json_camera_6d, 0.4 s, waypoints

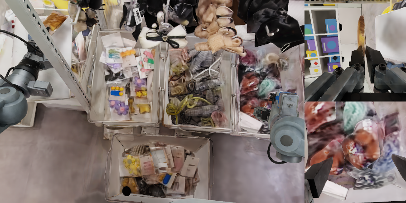R 407 26 948, 25 -19 95, 97 9 -24, 85. L -337 -231 905, 16 -84 52, -3 53 85, 6. Camera 1082, 0 -34 -94
{"right": {"position": [0.407, 0.026, 0.948], "rotation": [0.044, -0.978, -0.203, 0.966, 0.093, -0.240], "gripper": 0.085}, "left": {"position": [-0.337, -0.231, 0.905], "rotation": [0.986, 0.154, -0.060, -0.030, 0.526, 0.850], "gripper": 0.006}}

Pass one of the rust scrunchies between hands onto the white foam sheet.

{"right": {"position": [0.420, 0.017, 0.994], "rotation": [0.050, -0.979, -0.198, 0.965, 0.099, -0.243], "gripper": 0.086}, "left": {"position": [-0.336, -0.225, 0.924], "rotation": [0.986, 0.153, -0.061, -0.029, 0.525, 0.851], "gripper": 0.000}}
